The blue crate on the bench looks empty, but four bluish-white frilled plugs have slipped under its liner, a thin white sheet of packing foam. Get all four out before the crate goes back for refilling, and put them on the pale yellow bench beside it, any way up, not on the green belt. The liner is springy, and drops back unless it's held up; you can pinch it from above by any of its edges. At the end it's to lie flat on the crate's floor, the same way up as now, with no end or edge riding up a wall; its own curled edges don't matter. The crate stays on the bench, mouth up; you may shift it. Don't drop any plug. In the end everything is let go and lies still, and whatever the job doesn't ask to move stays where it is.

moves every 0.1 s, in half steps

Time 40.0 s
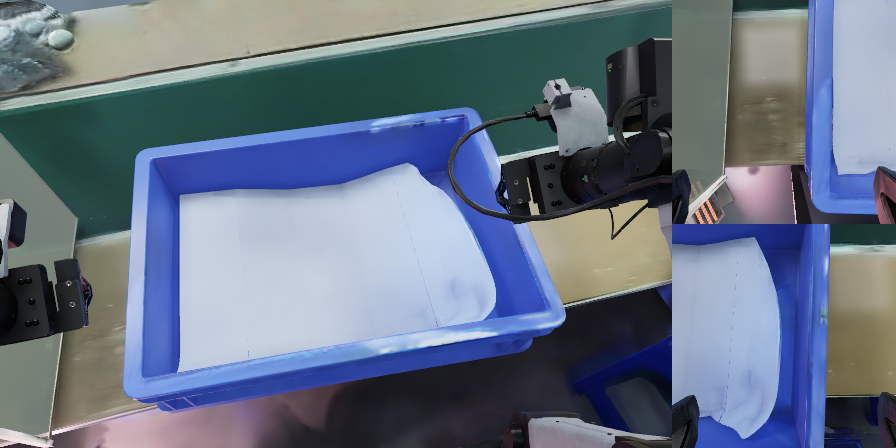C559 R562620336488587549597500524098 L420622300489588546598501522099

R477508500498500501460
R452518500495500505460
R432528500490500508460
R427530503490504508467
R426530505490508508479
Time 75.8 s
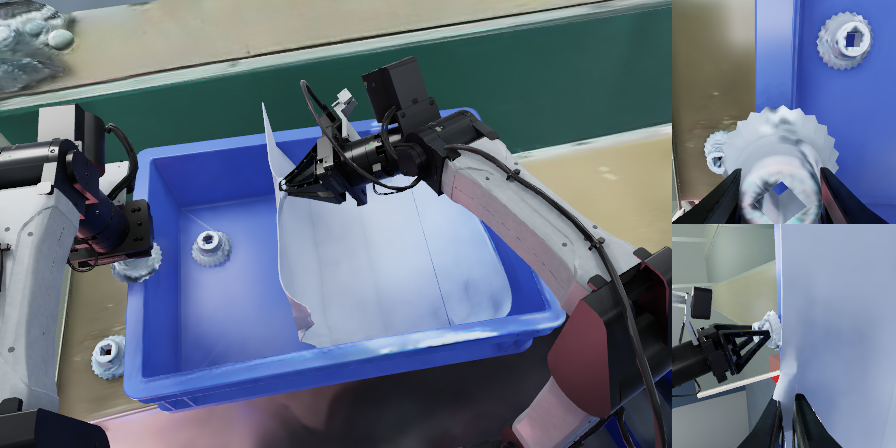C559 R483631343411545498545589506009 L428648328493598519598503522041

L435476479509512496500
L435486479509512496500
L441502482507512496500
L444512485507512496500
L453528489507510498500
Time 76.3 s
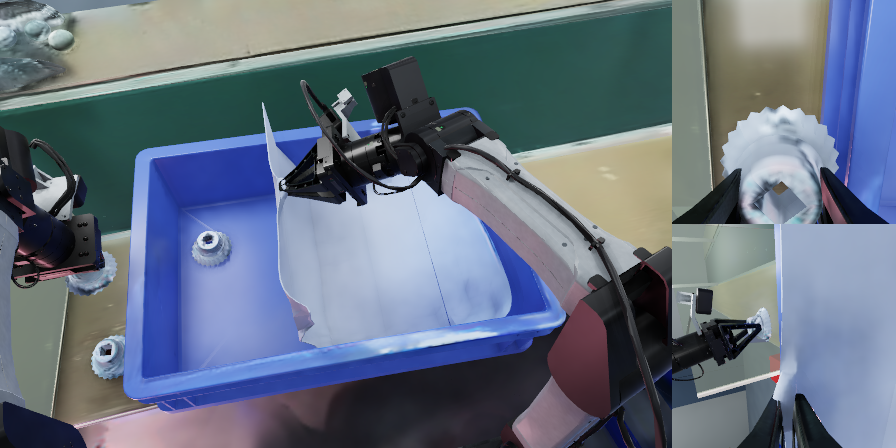C559 R483631343411545498545589506009 L412652324494598520598502521041

L460540493507510498500
L474552495505510495500
L484556498505510495500
L494562500505508495500
L501566504503508495500
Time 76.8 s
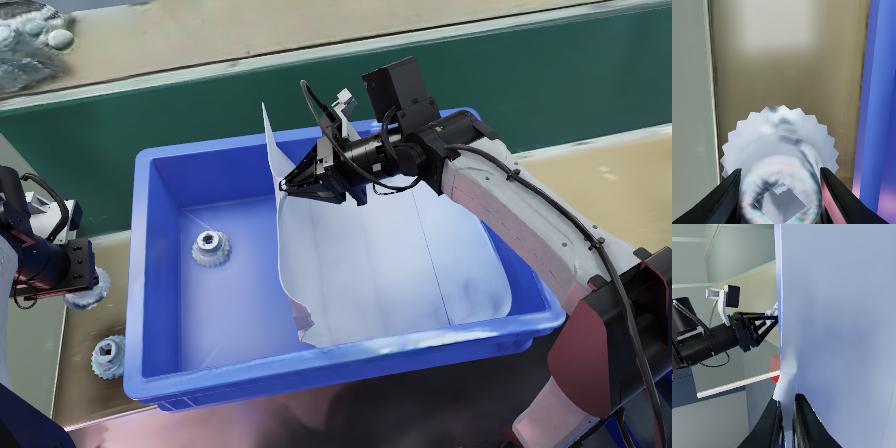C559 R483631343411545498545589506009 L406666324493597522598502519041

L505568505503506495500
L505572505502504494500
L507574504500504494500
L507568504498504493500
L507556504500504494500
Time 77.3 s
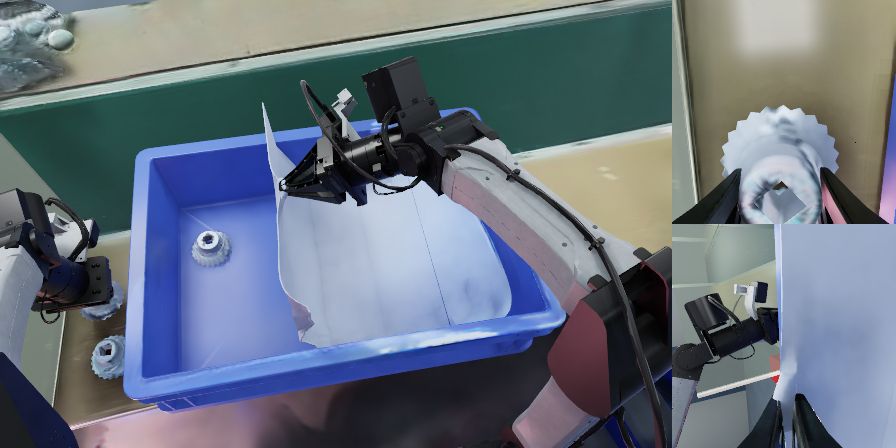C559 R483631343411545498545589506009 L405680325493597523598503519041

L507534504502504494500
L508528502500504494500
L507526504502504494500
L507528506502504494500
L510528503500504494500
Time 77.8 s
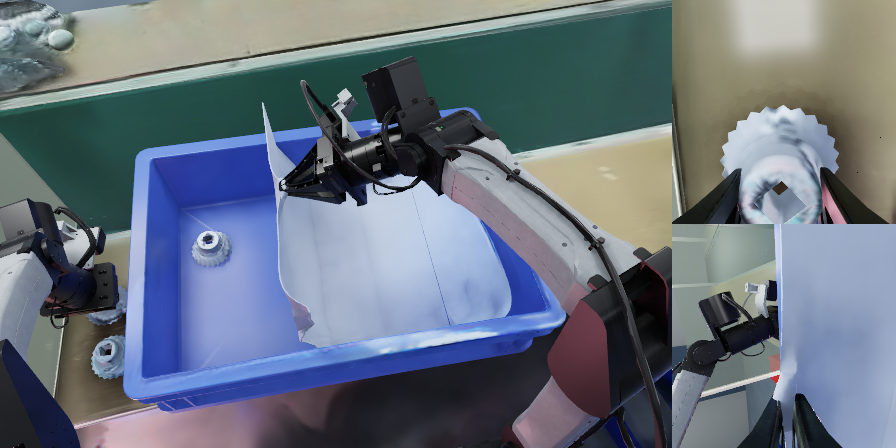C559 R483631343411545498545589506009 L405685325493597523598503519041

L509524505502504494500
L509522505502504494500
L509522505502504494500
L509520505502504494500
L510514503500504494500
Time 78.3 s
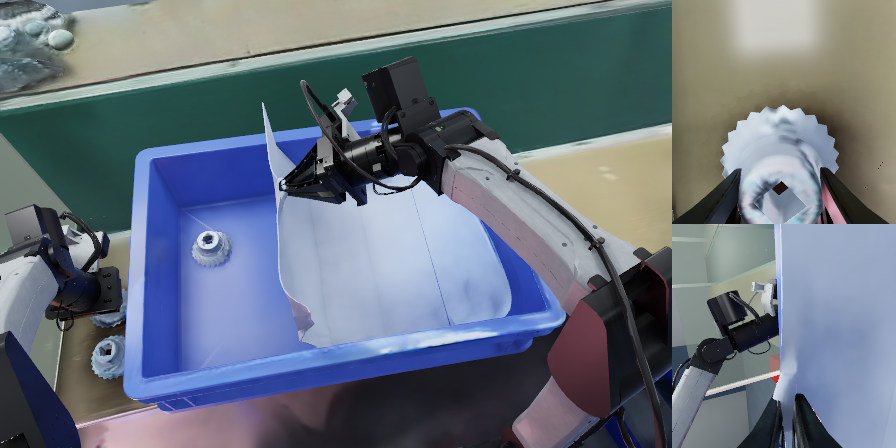C559 R483631343411545498545589506009 L405689326493597523598503519041

L510510503500504494500
L509506505502504494500
L509504505502504494500
L509504505502504494500
L509502505502504494500
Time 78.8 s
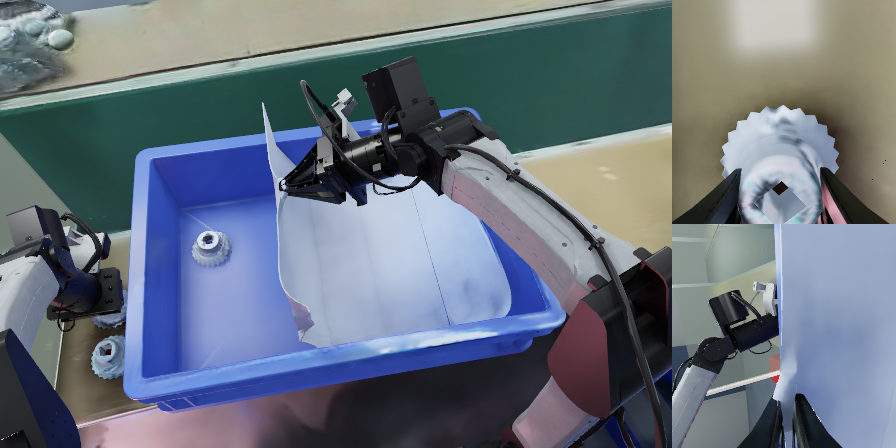C559 R483631343411545498545589506009 L405690326494597522598502518041

L507502504502504494500
L505500503
hold
hold
hold
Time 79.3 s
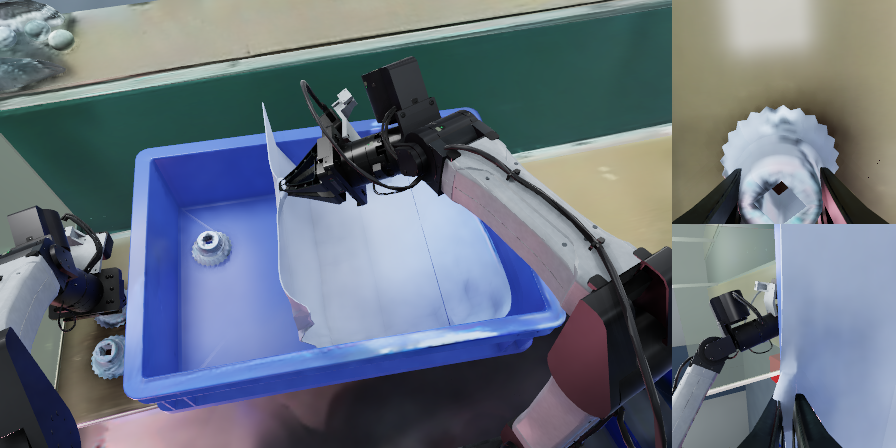C559 R483631343411545498545589506009 L406690326496597523599500517041

L499498502502500501515
L499498502502500501515
L500498500500498500508
L496500499
L496498499
hold
L496482499
L496464499
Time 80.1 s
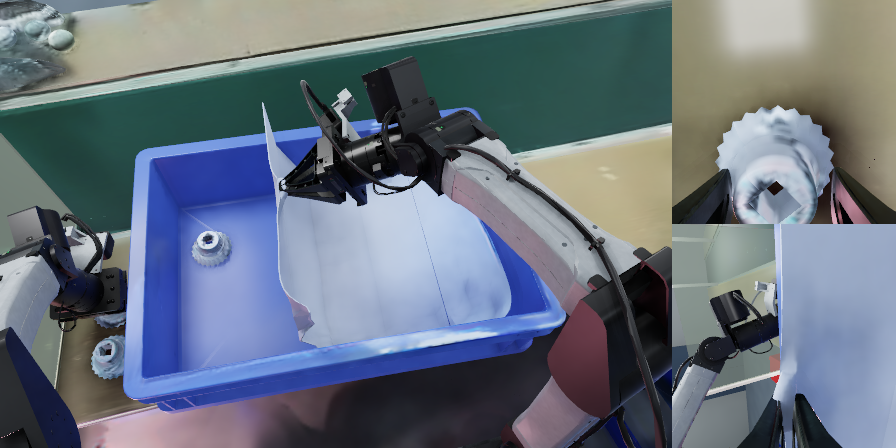C559 R483631343411545498545589506009 L407690325498598522599499516054

L496434499
L493406504507500506500
L489400510511500507500
L487386509514498510500
L488384505512498507500
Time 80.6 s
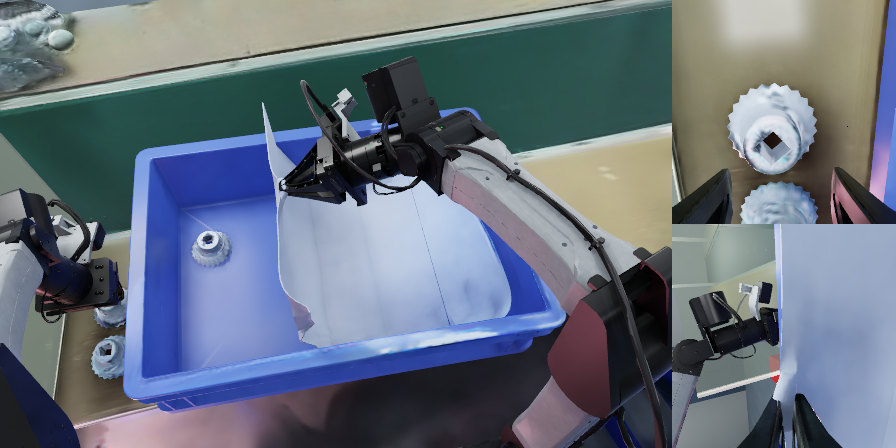C559 R483631343411545498545589506009 L407680324499598519599498516054

L491380502511498507500
L490400506512498507500
L499400510512500507500
L512398509511500507500
L519388513511500507500
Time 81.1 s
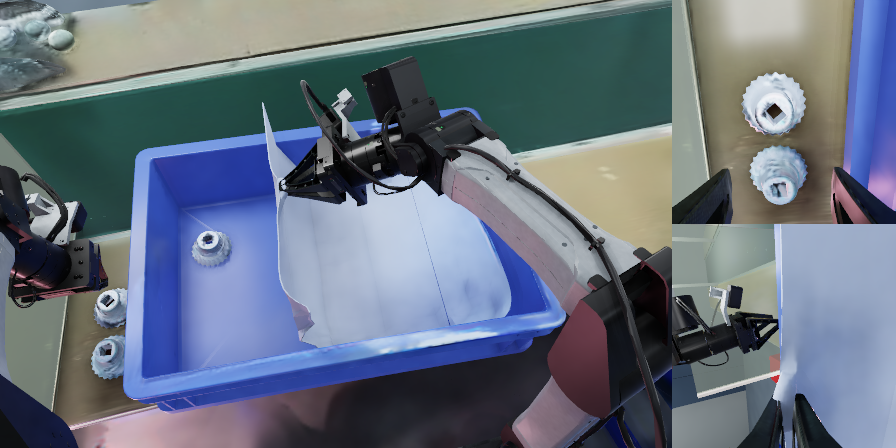C559 R483631343411545498545589506009 L408663323499598519599497517054

L515410514512498507500
L531422525510498509508
L549432528506498510508
L539442525506496510500
L539462531506494510500
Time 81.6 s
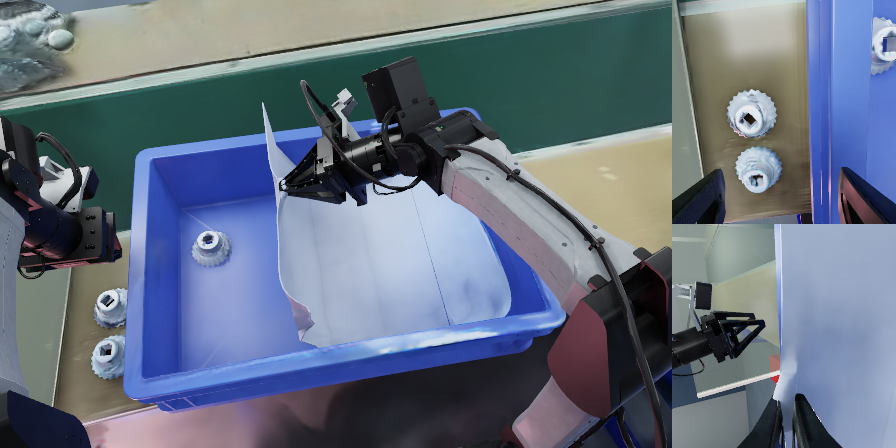C559 R483631343411545498545589506009 L416650329498597523599499514061

L547476533501492511500
L558484540499492510500
L566488547499494510500
L562492546499492510500
L560492547499490510500
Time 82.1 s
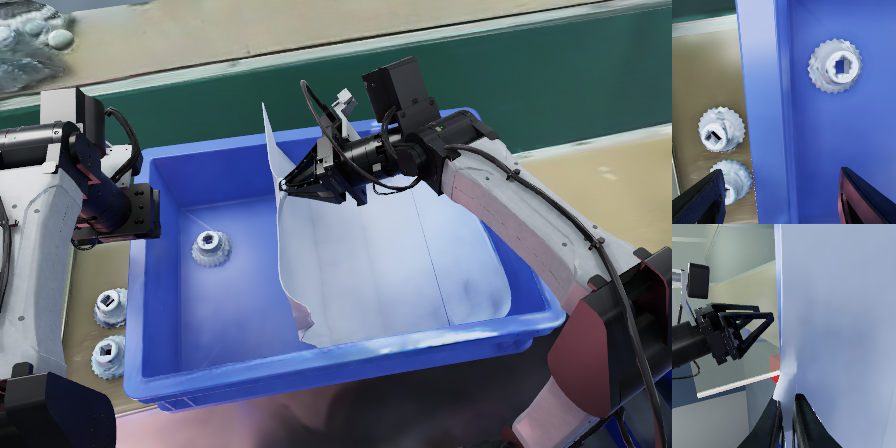C559 R483631343411545498545589506009 L430649337495597522599502513061

L558500547499490510500
L555506548501490511500
L551522543501490511500
L545534541501490511500
L531548537504492509500
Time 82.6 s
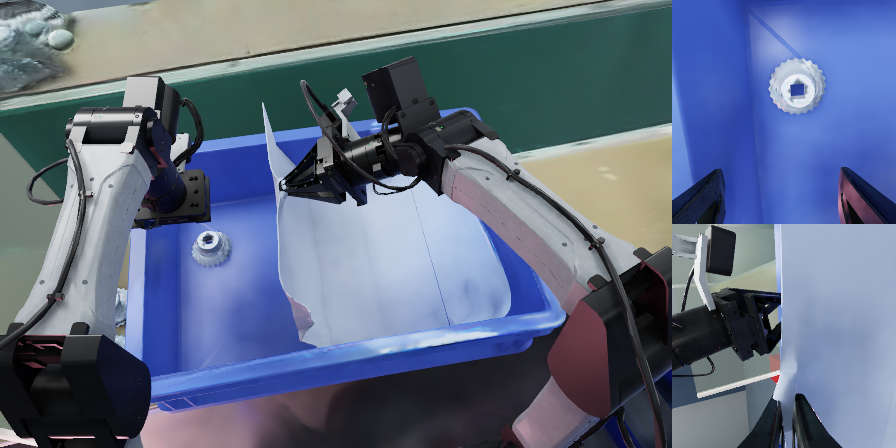C559 R483631343411545498545589506009 L443655347492597521599506514061

L521558537504492509500
L507566519500492508500
L500574506496494507500
L498566499494496507500
L497544495494496507500
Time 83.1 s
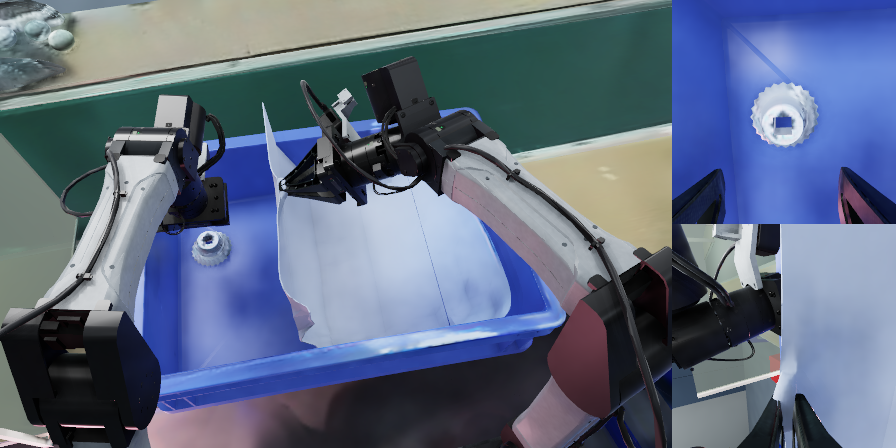C559 R483631343411545498545589506009 L445666351490597523599506516061

L497534497497496505500
L496532499498498506500
L497534497498498506500
L495532495497498505500
L495528495497498505500
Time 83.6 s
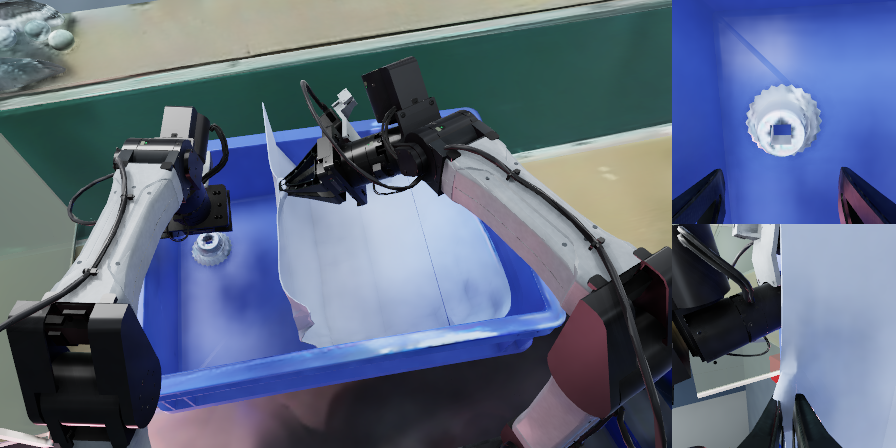C559 R483631343411545498545589506009 L445671352490597523598506516061

L495528497497498505500
L495530497497498505500
L495530497497498505500
L495524495497498505500
L495518495497498505500
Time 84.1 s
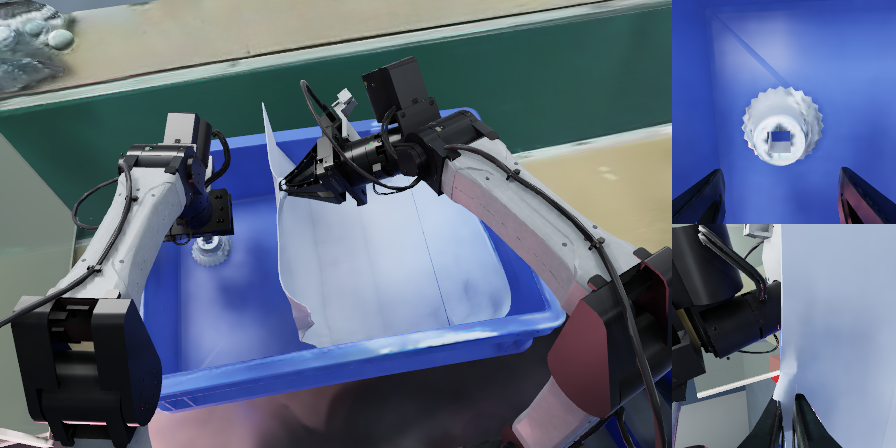C559 R483631343411545498545589506009 L445674352490597523598506516061

L497512495498498506500
L497512495498498506500
L495512495497498505500
L495510495498498506500
L495508497
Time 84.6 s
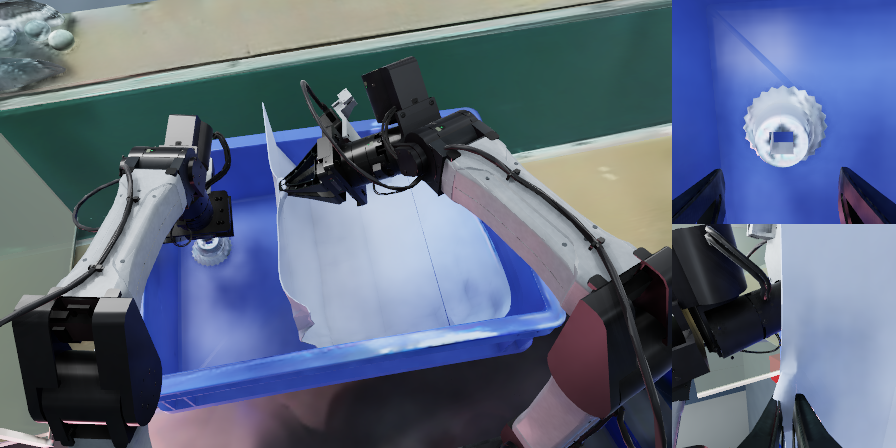C559 R483631343411545498545589506009 L445676351489597522598508516061

L497506497
hold
hold
hold
hold
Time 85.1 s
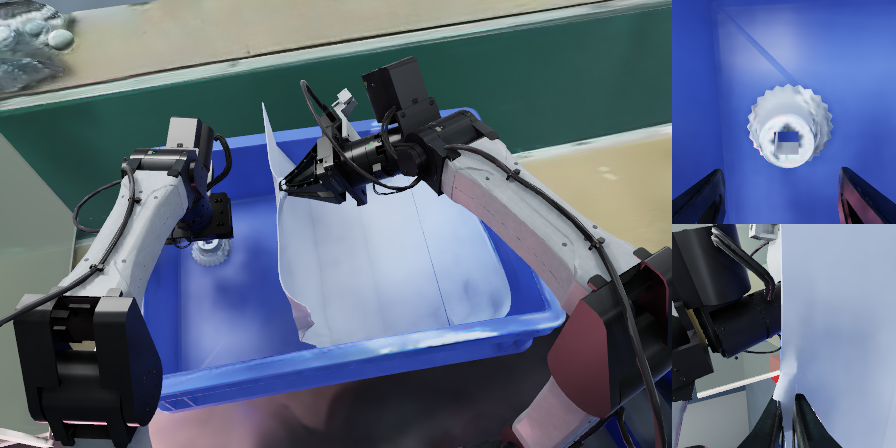C559 R483631343411545498545589506009 L444676351487597522598509517061

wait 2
L499518504
L498532508
L498542506
L498532499
L498526499
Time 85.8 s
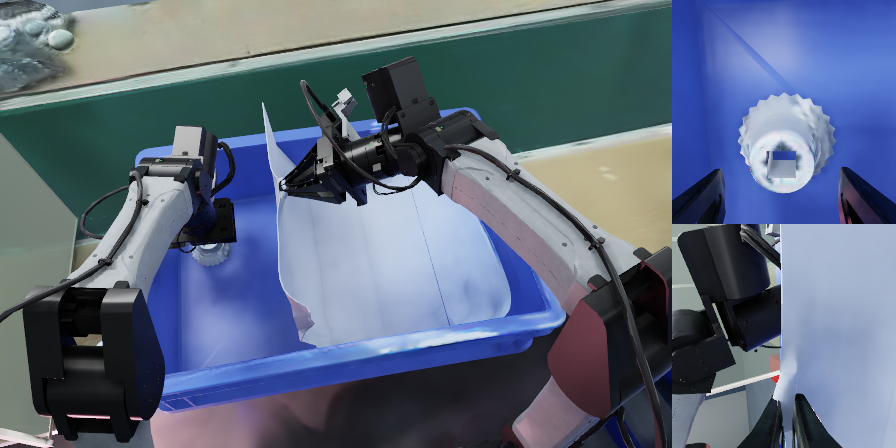C559 R483631343411545498545589506009 L444681352487597522598509517062

L497520503
L497522505
L496526501
L496524501
L496522501
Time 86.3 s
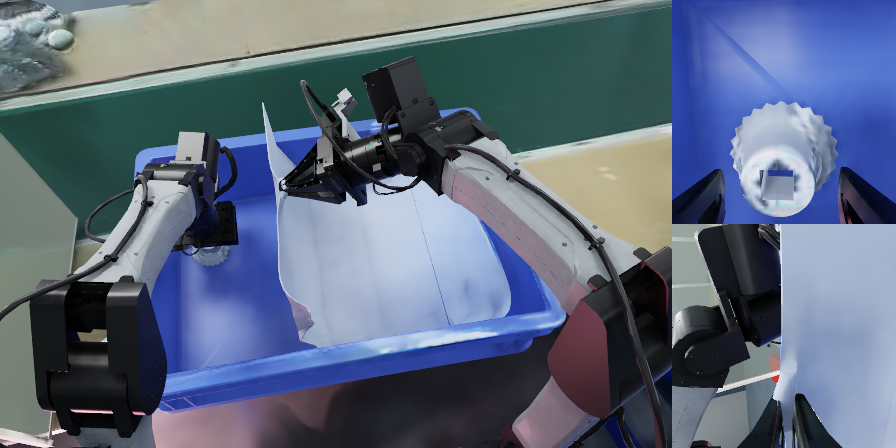C559 R483631343411545498545589506009 L444685353487597523598509517062

L495520503
L496516501498500499495
L496512499498500499495
L496508499498500499492
L496506499498500499492
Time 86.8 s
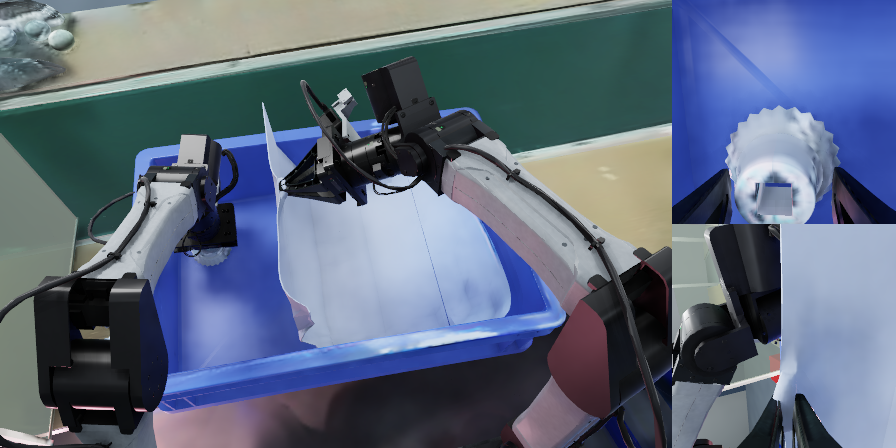C559 R483631343411545498545589506009 L444687354487597522598509517053

L496506499498500499492
L496504499498500499492
L498504499498500499492
L498502499498502499492
L500500500500502500492
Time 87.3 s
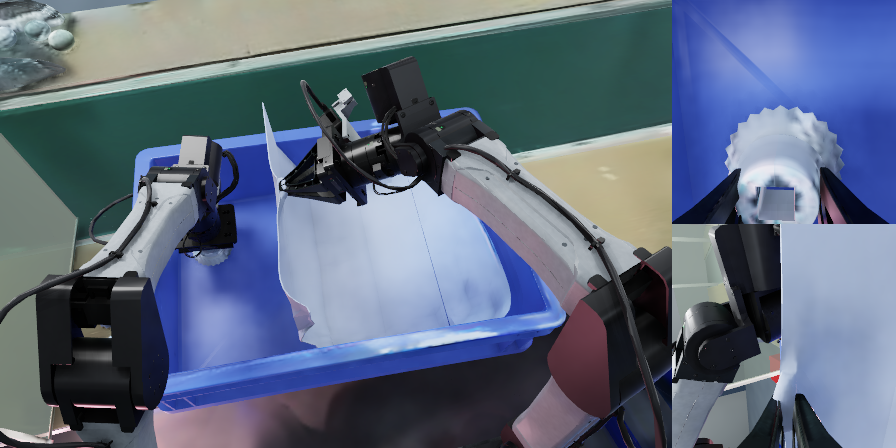C559 R483631343411545498545589506009 L444688354487597522598509517040

L500498500500502500492
L500498500500500500495
L502468499500500500495
L503438495500500500506
L504430501
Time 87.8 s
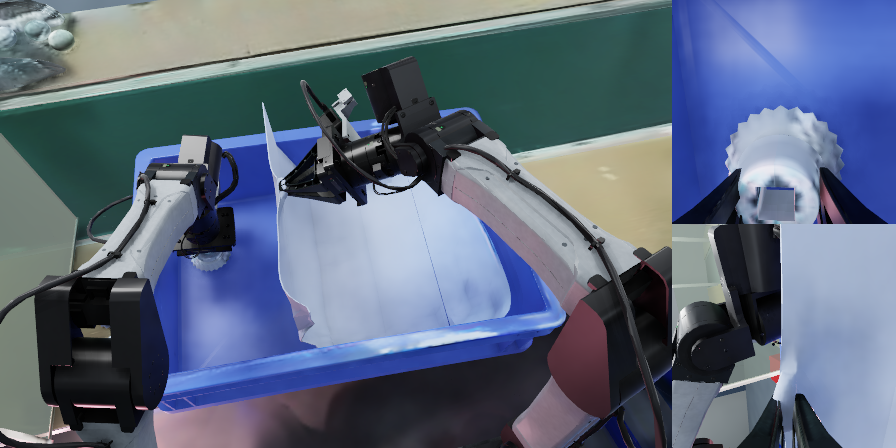C559 R483631343411545498545589506009 L444686351487598516598510516040

L505408514511500499500
L505390512513500499500
L507374512515500500500
L507390514517500498500
L505386514519500499500
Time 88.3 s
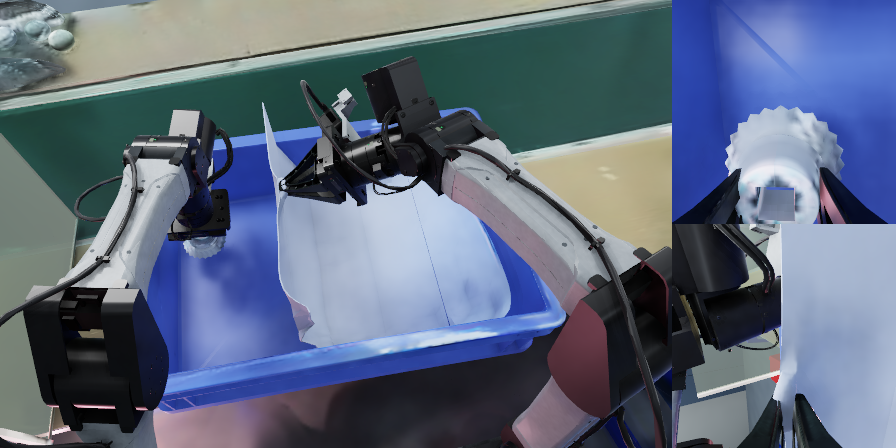C559 R483631343411545498545589506009 L444674351487598515598511516040

L503378505517500498500
L503364505517500498500
L504386507519500499500
R485510496501500498492 L490396506517500498500
R469518494502500494492 L475402491511500499500
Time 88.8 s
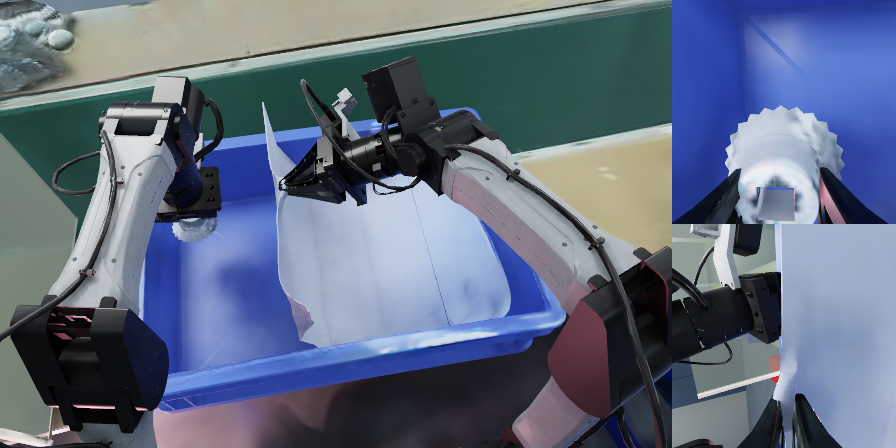C559 R482631343411545498545589506009 L444657349487598517598510516040

R458526493501502490492 L468396496513500497500
R441540488500500485492 L447420496512500495500
R430544490500502484492 L436444493508502494500
R425544492503504482492 L426468489504502493500
R425540494505504483492 L426476490505504491500
